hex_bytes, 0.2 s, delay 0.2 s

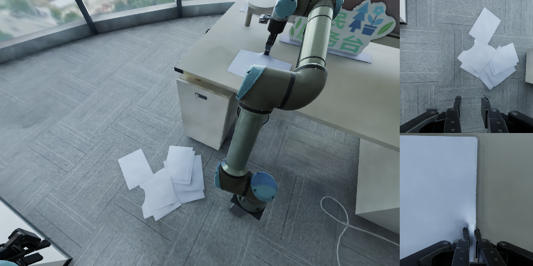R 366 574 868, 0 100 0, 48 0 88, 9. L -397 511 -27, 12 97 23, 45 -26 85, 29. Camera 1365, 0 85 52, 100 0 0

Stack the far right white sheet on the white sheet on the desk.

8067FE80080080080089A800800800800800800A9C
